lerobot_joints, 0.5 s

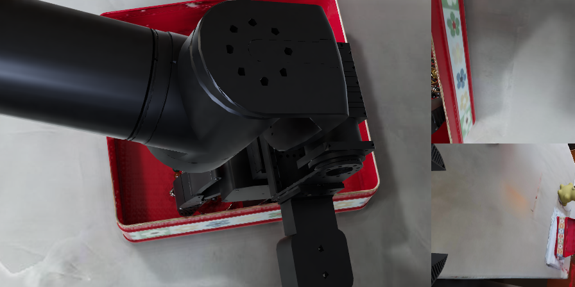R joints 8 -36 -47 -143 8 82 82, 376 -445 174, 77 28 -58, 36 -93 2, 94. L joints 76 169 68 -108 8 13 -88, 314 4 28, -6 34 -94, -16 92 35, 59. Camera 145 3 718, 32 0 -95, 0 -100 0
{"right_j1.pos": 8.1, "right_j2.pos": -35.8, "right_j3.pos": -47.2, "right_j4.pos": -143.0, "right_j5.pos": 7.9, "right_j6.pos": 82.2, "right_j7.pos": 81.6, "right_grip.pos": 100, "left_j1.pos": 75.7, "left_j2.pos": 169.4, "left_j3.pos": 67.6, "left_j4.pos": -107.8, "left_j5.pos": 8.2, "left_j6.pos": 13.1, "left_j7.pos": -87.6, "left_grip.pos": 63}

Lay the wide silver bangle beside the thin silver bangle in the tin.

{"right_j1.pos": 8.1, "right_j2.pos": -35.8, "right_j3.pos": -47.2, "right_j4.pos": -143.0, "right_j5.pos": 7.9, "right_j6.pos": 82.2, "right_j7.pos": 81.6, "right_grip.pos": 100, "left_j1.pos": 76.0, "left_j2.pos": 169.4, "left_j3.pos": 67.3, "left_j4.pos": -107.7, "left_j5.pos": 7.9, "left_j6.pos": 13.2, "left_j7.pos": -87.2, "left_grip.pos": 36}
